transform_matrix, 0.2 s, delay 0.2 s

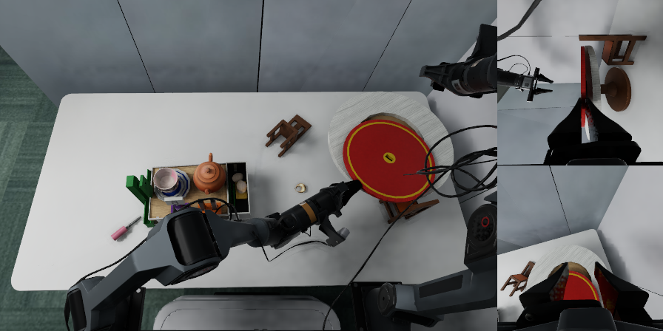R 441 -434 299, 54 -15 -83, -27 -96 0, 45. L 257 -252 148, 48 -87 -4, -1 3 -100, 8. Camera 2 12 837, 41 -2 -91, -1 -100 1
right matrix: 0.798 -0.270 0.538 0.441 -0.224 -0.963 -0.151 -0.434 0.559 0.000 -0.829 0.299; gripper: 0.045
left matrix: -0.875 -0.015 0.485 0.257 -0.485 0.033 -0.874 -0.252 -0.003 -0.999 -0.036 0.148; gripper: 0.008

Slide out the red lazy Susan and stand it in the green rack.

right matrix: 0.799 -0.270 0.537 0.441 -0.224 -0.963 -0.152 -0.433 0.558 0.001 -0.830 0.299
left matrix: -0.821 -0.272 0.502 0.296 -0.511 -0.042 -0.858 -0.218 0.255 -0.961 -0.104 0.250; gripper: 0.000
